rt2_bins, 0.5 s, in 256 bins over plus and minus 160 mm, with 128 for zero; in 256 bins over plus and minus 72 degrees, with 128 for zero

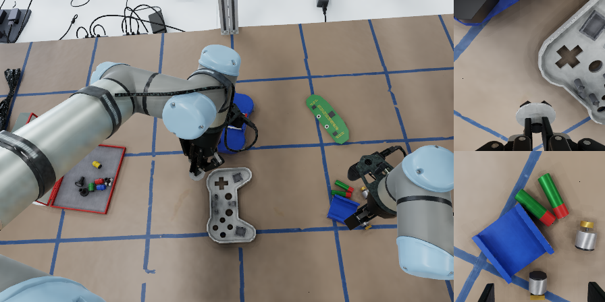R 338 -313 47, 0 0 -100, 46 -89 0, 87. L 459 98 96, -33 28 -90, -69 -72 3, 13. Camera 171 -12 823, 42 4 -91, -3 -100 -6

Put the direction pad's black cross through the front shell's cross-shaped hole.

0 128 128 128 128 128 128 1 122 85 96 136 132 127 255
